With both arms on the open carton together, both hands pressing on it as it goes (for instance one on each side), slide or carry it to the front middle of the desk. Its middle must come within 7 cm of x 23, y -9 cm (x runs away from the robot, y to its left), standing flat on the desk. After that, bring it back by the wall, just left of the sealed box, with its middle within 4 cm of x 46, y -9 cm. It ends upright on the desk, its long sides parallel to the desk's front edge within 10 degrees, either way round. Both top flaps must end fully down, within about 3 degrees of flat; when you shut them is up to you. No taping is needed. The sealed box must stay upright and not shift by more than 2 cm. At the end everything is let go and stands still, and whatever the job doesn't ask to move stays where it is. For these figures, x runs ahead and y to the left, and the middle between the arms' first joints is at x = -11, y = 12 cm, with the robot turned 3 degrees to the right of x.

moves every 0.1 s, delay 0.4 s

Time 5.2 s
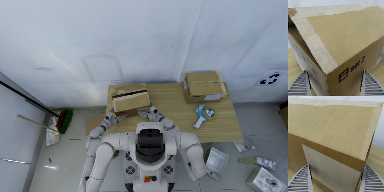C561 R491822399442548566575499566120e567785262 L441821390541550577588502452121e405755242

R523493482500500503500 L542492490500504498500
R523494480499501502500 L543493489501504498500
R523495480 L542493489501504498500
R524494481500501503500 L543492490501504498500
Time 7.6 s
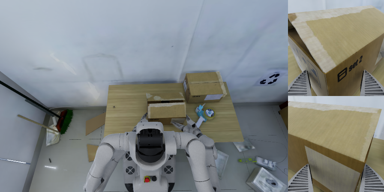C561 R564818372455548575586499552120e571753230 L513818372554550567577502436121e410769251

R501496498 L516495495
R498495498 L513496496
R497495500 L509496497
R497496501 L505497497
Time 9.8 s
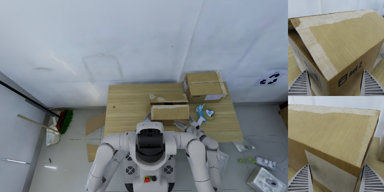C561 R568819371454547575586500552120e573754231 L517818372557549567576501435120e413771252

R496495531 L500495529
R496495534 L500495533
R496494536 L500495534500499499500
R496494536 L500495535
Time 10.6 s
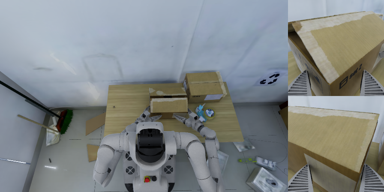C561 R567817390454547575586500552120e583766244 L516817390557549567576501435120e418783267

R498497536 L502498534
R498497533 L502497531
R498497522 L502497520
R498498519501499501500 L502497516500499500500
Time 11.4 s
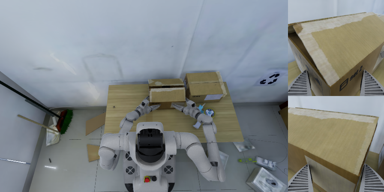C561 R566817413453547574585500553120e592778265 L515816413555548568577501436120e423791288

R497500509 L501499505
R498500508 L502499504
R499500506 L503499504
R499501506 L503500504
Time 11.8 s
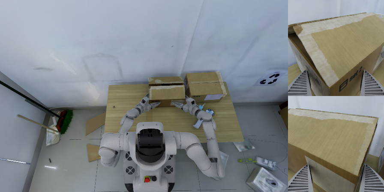C561 R566816418452547574584500554120e593780270 L515816418555548568578501437120e425792292

R499501506 L503500504
R499501506 L503500504
R499500504 L503500502
L503500500
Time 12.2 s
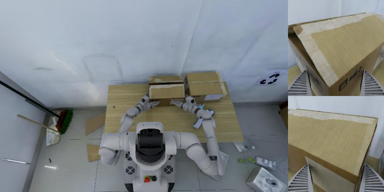C561 R565816421452547574584500554120e594780273 L514816421555549568578501437120e425792294

L503500499
L503500499
L502499498
R500500500 L500500500500500500500
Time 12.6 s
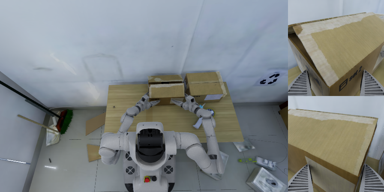C561 R565816422452547574584500554120e594781275 L514816422555549568578501437120e425792296

hold
R501500499
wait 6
R503494495 L498499498
R505488490 L496499495
R506479487 L491498491
R505473485 L487497488
R503481490 L490498491
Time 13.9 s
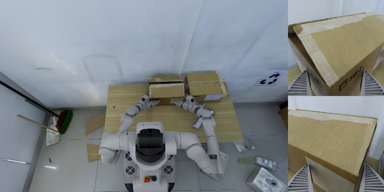C561 R566814422452546575584501554120e595780274 L514816422555549568578501437120e424792295

R501481493 L490498490
R502472494 L487496488
R501470495 L486495487
R497471502499497499500 L486495486
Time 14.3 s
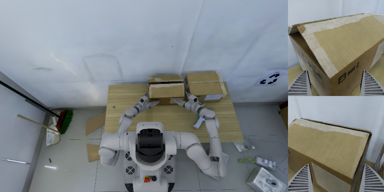C561 R568805418452546575584500554120e597778272 L512815418555548568577501437120e422791291

R495468508499494499500 L484495485
R497469511500494498500 L485496486
R494478520500494498500 L486496487
R490485529500493498500 L486494487
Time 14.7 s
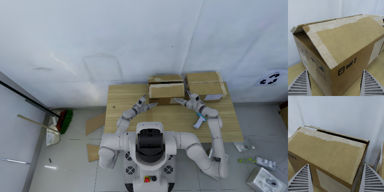C561 R567794416451547573583502555120e600777275 L507812413555548568577501437120e420789286

R489487529500494499500 L487494488
R490490531500494499500 L488496488
R488496534499494499500 L488497489
R490495534500494498500 L489497490
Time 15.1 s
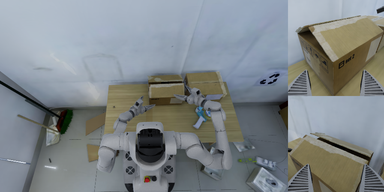C561 R563785422444548568577501563120e608774289 L502810408555548568577501437120e417787280

R491500533501495498500 L492498493
R491509532501496499500 L494498495
R494511528501497499500 L495498497
R499516521 L496499499
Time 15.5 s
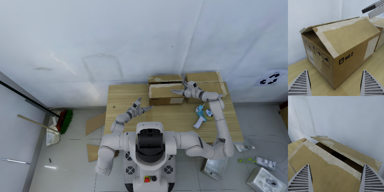C561 R557784433439550561571502570120e612770304 L498808404555548568578501437120e415785275

R500524515 L498499500
R500527507 L498499500
R502523504 L498500500
R503518502 L498500500
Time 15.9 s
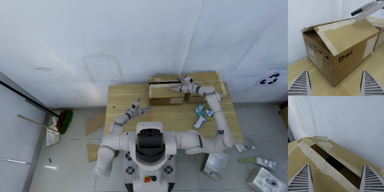C561 R553790442436550558567501574120e612769312 L497807403555549568577501437120e414784273

R503515501
R503511501
R502510501
R502509501
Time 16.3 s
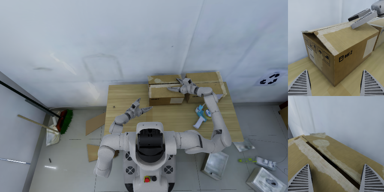C561 R553798444435549558567501574120e611771312 L497807403555549568578501437120e414784273

R502509501
R502509501
R502508501
R502508501
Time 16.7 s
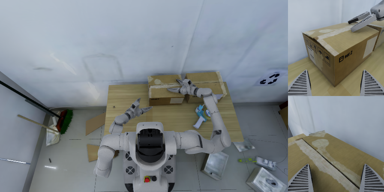C561 R553800444435549558567501574120e610772311 L496807403555548568578501437120e414784273

R502508501
R502509501
R502509500
R502510500
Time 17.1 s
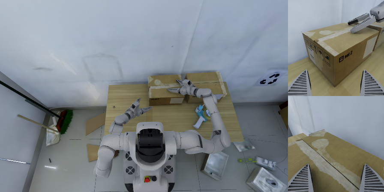C561 R553802444435549558567501574120e610772311 L496807403555548568578501437120e414784273

R503511500
R503500499
R504488498
R507476494
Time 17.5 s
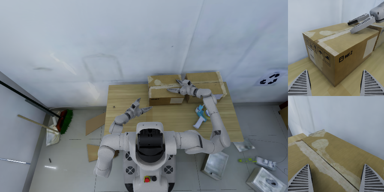C561 R553802444435549559567500574120e610772311 L496807403555548568578501437120e414784273

R508470491
R508476489
R505490493
R506494492
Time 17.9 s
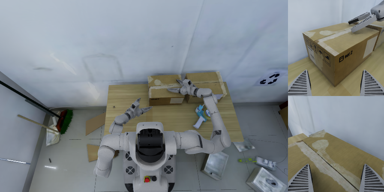C561 R554797444436549559568501574119e611771311 L496807403555548568578501437120e414784273

R508492490
R508493489
R506497490
R505498492
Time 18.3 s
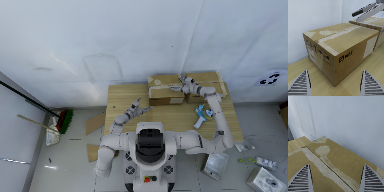C561 R556789440436549559568500574119e613769310 L496807403555548568578501437120e414784273

R504498494
R503498496
R503499496
R504499496
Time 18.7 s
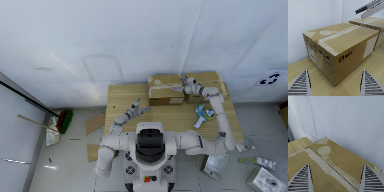C561 R559785437436549559568500574119e614768308 L496807403555548568578501437120e414784273

R504499496
R503499496
R502500498
R502501499
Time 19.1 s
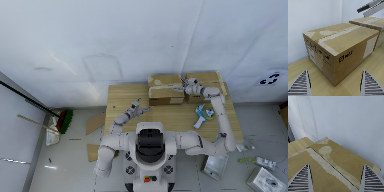C561 R560784435436550559568500574119e615767307 L496807403555548568578501437120e414784273

R502501500
R502502500
R501502500
R501502500
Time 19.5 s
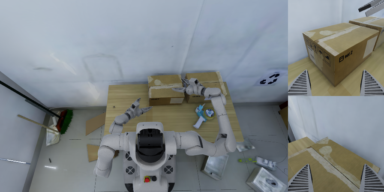C561 R560783434436550558568500574119e615767306 L496807403555548568578501437120e414784273

hold
hold
hold
hold
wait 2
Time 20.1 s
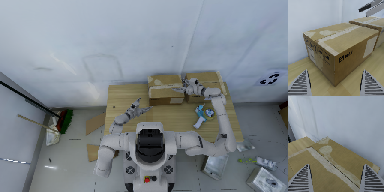C561 R560784434436550558568501574119e615767306 L496807403555548568578501437120e414784273

hold
hold
hold
hold
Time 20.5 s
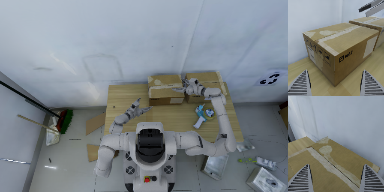C561 R560784434436550558568501574119e615767306 L496807403555548568578501437120e414784273

hold
hold
hold
hold
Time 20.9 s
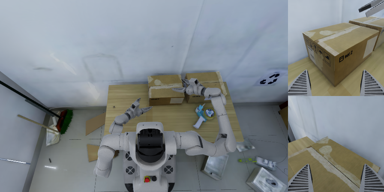C561 R560784434436550558568501574119e615767306 L496807403555548568578501437120e414784273

done
